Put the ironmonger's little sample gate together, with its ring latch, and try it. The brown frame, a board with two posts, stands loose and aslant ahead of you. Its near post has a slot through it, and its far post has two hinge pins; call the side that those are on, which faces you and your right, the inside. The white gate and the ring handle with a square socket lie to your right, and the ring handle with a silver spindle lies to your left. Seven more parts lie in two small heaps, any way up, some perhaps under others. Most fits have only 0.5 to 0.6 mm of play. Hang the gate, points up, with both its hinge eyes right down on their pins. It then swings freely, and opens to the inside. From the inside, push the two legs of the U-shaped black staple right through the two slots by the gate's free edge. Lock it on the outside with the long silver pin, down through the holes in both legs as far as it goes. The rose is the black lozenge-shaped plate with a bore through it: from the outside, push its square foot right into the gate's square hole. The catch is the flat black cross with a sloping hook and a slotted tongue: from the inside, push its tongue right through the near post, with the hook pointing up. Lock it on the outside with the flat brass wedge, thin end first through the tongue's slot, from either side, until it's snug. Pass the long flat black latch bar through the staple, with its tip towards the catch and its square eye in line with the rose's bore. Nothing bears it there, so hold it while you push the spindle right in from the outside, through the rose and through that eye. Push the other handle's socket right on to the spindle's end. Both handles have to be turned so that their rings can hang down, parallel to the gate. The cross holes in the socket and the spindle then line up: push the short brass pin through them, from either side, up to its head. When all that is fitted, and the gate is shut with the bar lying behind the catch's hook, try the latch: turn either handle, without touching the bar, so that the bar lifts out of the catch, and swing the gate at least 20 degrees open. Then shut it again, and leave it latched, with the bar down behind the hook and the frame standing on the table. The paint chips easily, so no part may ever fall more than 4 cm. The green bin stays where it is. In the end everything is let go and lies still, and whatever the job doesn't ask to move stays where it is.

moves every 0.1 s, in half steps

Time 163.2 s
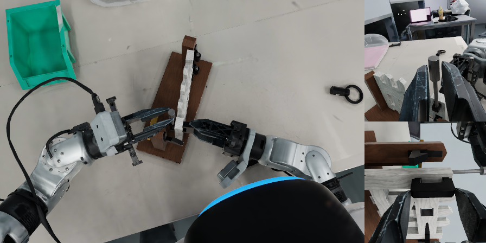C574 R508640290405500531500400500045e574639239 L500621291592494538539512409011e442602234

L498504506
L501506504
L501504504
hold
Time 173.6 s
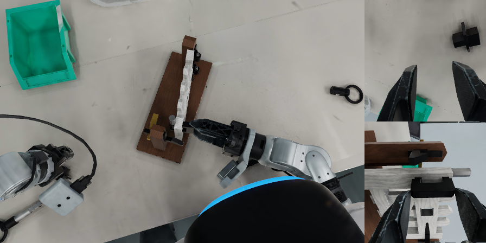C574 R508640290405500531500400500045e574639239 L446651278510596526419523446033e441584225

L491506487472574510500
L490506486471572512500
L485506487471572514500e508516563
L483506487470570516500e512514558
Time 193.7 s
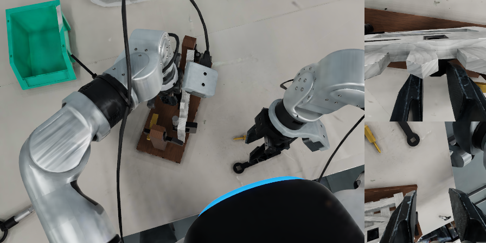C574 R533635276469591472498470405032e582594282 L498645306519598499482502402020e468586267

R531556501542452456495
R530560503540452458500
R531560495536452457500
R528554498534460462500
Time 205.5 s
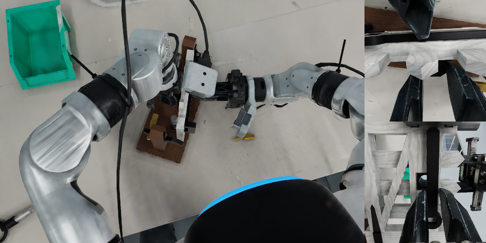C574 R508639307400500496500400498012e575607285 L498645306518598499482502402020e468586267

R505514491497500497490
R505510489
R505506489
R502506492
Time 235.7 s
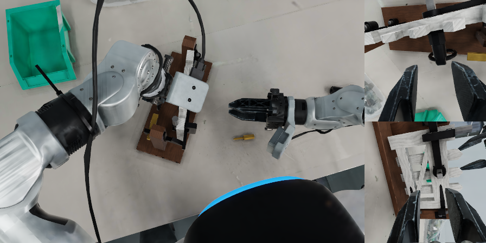C574 R529642300403518513485403520025e590598274 L494633307520594526462532413032e458578258

R592518520449542470500 L504494499560558522500
R594520520447544467500 L506496500560558522500
R594520520449544468500 L506496500560558522500
R594518520449544468505 L506496500560558522500e468518467
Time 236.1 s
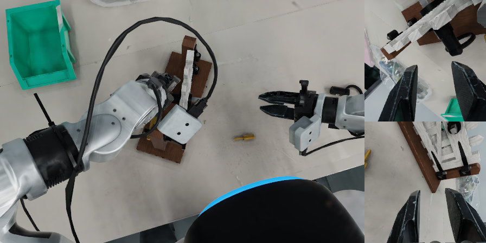C574 R545645303414544528476418553026e594590269 L495630308523582553433552447032e453577252

R598518521449544468505 L507496498558560522500e466524467
R599516524451546468500 L509496498556562521500
R602518523451546468500 L509494498554566521500
R606518524452546467500 L504502495550568521500
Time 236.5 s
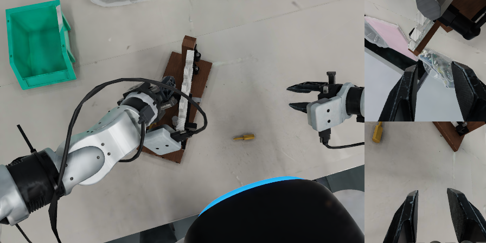C574 R561647307433568531478443579029e595585265 L497627309537563568416555495032e448580246

R608518524452548465500 L502506492545570524500
R610516525452550465500 L498510493541570525500
R611516521450550464500 L496514493536572526500
R610514523453550463500 L490518493531572528500
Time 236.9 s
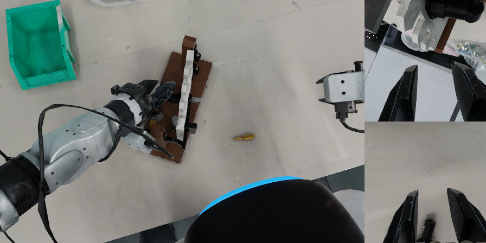C574 R578649311457588522492472596029e595584265 L498626308559551563419538545032e446581243

R608512522452548465500 L488518492527574529500
R601512520458544466500 L483520493520576531500
R593510518465540471500 L481520494515576534500
R576512512474532475500e487538528 L476520497512574535500
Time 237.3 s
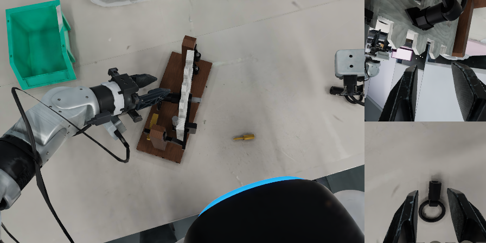C574 R591652315477597506511497599029e592588271 L497628306574555538445518582032e448581248

R562514510481526482500e489540524 L473518498512574535500e524514545
R543514509491516487500 L473516500512572535500e529516549
R528514513501510490500 L472514502512570535500
R523512501500506492500 L477512501512562531500
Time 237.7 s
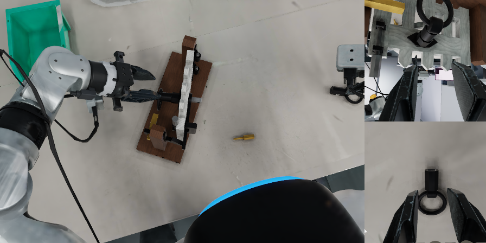C574 R594656316482598501518502598029e590594274 L495631304572569508485504599032e454584256

R520506498500504494500 L477514501511554526500
R520500498500504494500 L483514501508542521500
R518500497500504494500 L489514503507532517500e533510529
R518500497500502494500 L498518499503518509500e525502520
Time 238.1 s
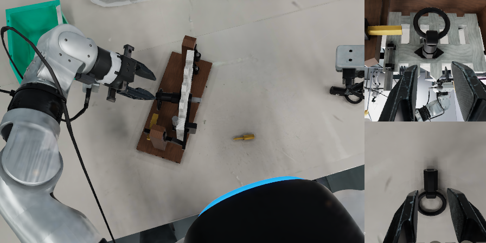C574 R595656316482598501519502598029e590594275 L494634304564577493512499599032e460587262

R518500497 L505524497501506504500
R516500496 L501518498
R511500497 L500510500
R507500498
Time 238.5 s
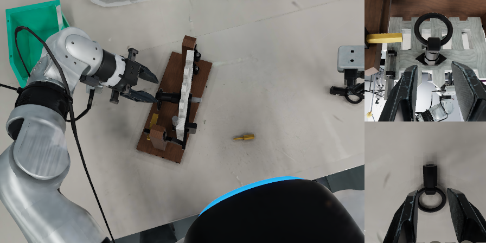C574 R596656316484599502520502598029e590594275 L495636303563577492513499599032e461587263

R505500497
R503500497 L496502501
L496502501
hold
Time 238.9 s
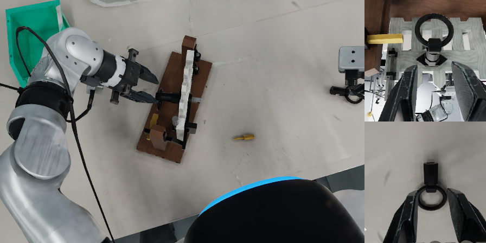C574 R596656316485599501520502598029e590594274 L495636303563577492513500599032e461587264

hold
hold
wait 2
R496516501502498501500 L506514500498502493500
R491532502 L511528499496504486500
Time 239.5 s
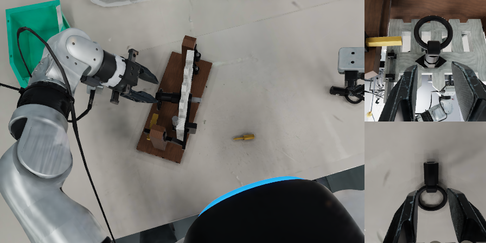C574 R597658316485599502520501598029e590594274 L495638303564576491514500599032e462588264

R489536503 L515528498498504487500
R488532505 L518518501500502494500
R494524505 L516512501
R494520505 L515514498
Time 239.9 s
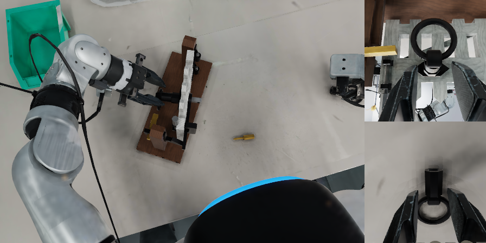C574 R596663316485599502519501598029e589598275 L498641303567574490515500599032e463593265

R493514504 L506512495498498499468e507494504
R493510502 L502508494498500499468e505494504
R495506503 L501504496501498498483
R493504502 L501504498500498500484
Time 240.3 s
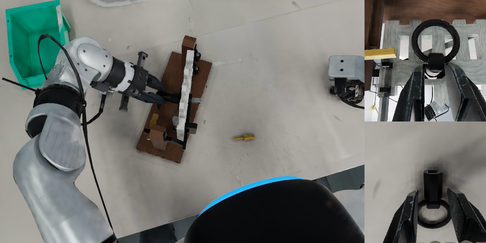C574 R596664316486599502519501598029e589599276 L499642303567573490515500599018e464592266

R493502502501498502471 L501504498498500499484
R492502500501498504471 L499504498
R492502500499498504484
R494502498499500502483 L501504498
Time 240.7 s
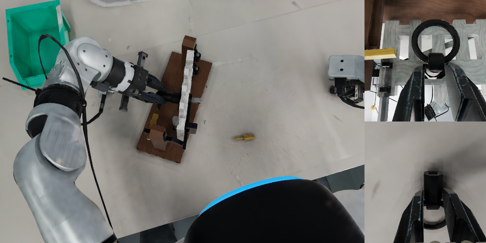C574 R595664316485599503518500598018e589599276 L498642303567573490515500599018e464592266

R496502499499500502483
R496502499
R498498499
R498492499
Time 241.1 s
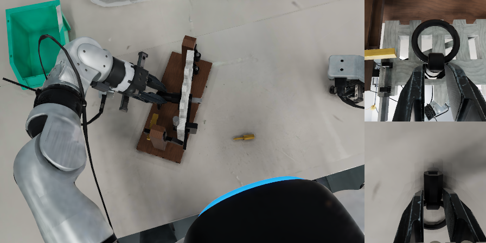C574 R595664316484599503518500598018e589599276 L499642303567573490515500599018e464592266

R498484499
R499478502
R505476504
R507476504
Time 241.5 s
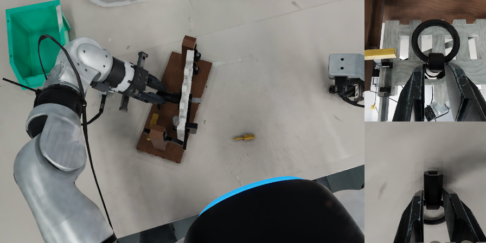C574 R594662316483599501518502598018e589597275 L499642303568573490515500599018e464592266

R507476504
R507476504
R507480504
R508486502
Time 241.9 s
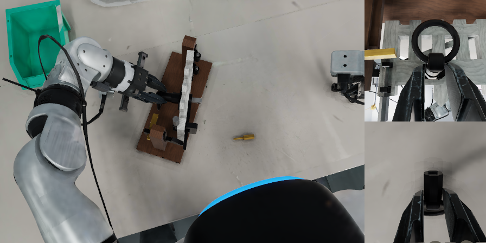C574 R594660316483598501518502598018e590596275 L499642303568573490515500599018e464592266

R507490504
R507490504
R507490504
R507492504
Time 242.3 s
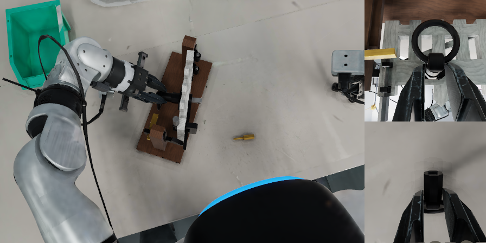C574 R594659316483599501518502598018e590595275 L499642303568573490515500599018e464592266

R507494504
R503496503
R503496503
hold
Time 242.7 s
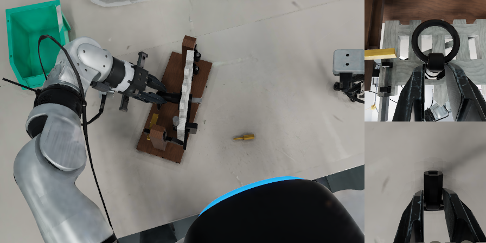C574 R595659316484599502518501598018e590595274 L499642303568573490515500599018e464592266

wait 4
R487494502501502502490
R473486506504504507490
R442486512510510516490
R418488517513516525490
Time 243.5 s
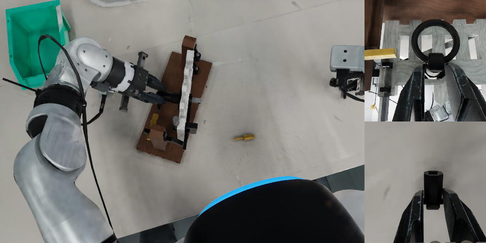C574 R590656317480598507522498598018e591592273 L499642303568573490515500599018e464592266

R390486519514520531490
R372484522515522534490
R361478512509522532490
R358476501503520530490
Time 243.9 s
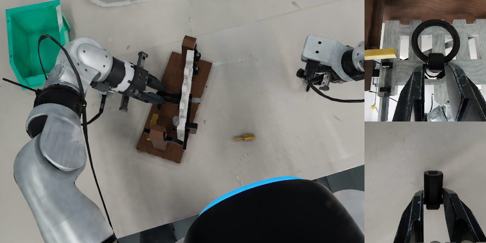C574 R569653321465592519535495593018e591589273 L499642303568573490515500599018e464592266

R355472483494512521490
R354472470490506514490
R358472451483494501490
R369472435482488490490
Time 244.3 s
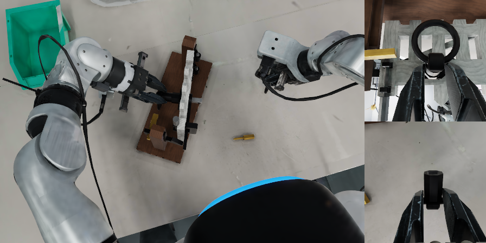C574 R545648317461591516538501592018e586589278 L499642303568573490515500599018e464592266

R392472428485478474490e439510555
R407474420488470465490e424508558
R434474434495470463490
R455474449498472466490
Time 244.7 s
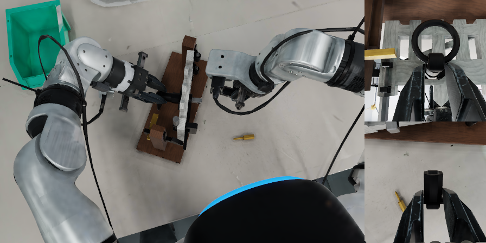C574 R529643305477597505522500597018e574589287 L499642303568573490515500599018e464592266

R469486459498478472490
R470490468498482479490
R470496481500488487490e453476511
R469498491499492496490e463472505
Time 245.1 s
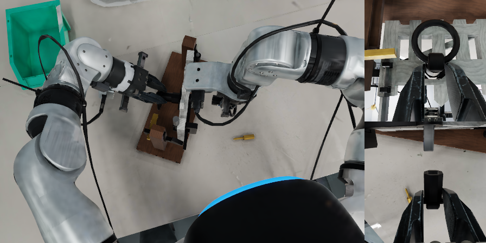C574 R524640302488599504513498599018e564586291 L499642303568573490515500599018e464592266

R479502494
R486506490
R490502491
R490498493
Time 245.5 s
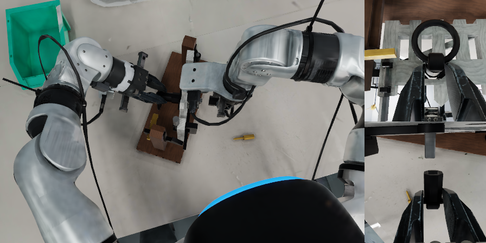C574 R523641301489599503514499599018e563584291 L499642303568573490515500599018e464592266

R491498495
R492498493
R493498496
R495498496
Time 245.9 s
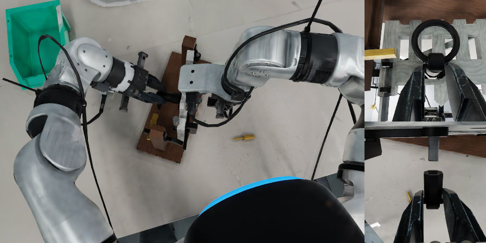C574 R522641301488599503512499599018e562584291 L499642303568573490515500599018e464592266

R496498499
hold
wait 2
R498498501503502497490
R498498501504504495490
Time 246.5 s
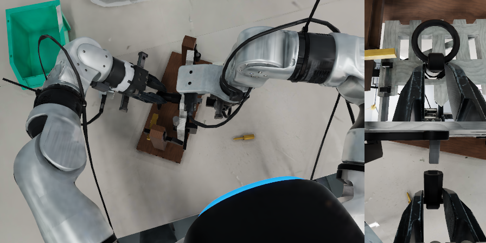C574 R522641301489599504512497599018e561584291 L499642303568573490515500599018e464592266

R496500501501504496490
R495500503
R495500503e492480498
Re493476496
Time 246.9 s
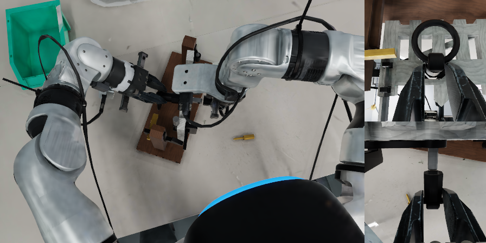C574 R520640301490599505512496599018e559583291 L499642303568573490515500599018e464592266

R500506500
R502510499
R502504501
R498502499
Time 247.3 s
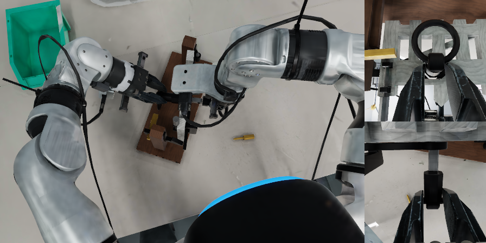C574 R520641301490599505512497599018e559581291 L499642303568573490515500599018e464592266

hold
R500504500500504500490
R499502502
R499500502499502498490e492486498
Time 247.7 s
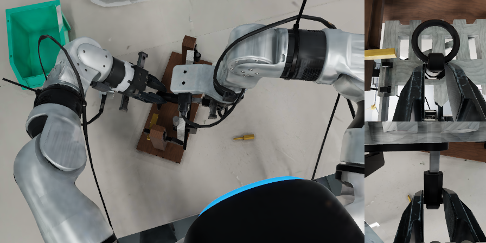C574 R520641301490599505513497599018e558581291 L499642303568573490515500599018e464592266

R499500504e490486497
R499502504499500498490
R499506504499500502490
R498506506
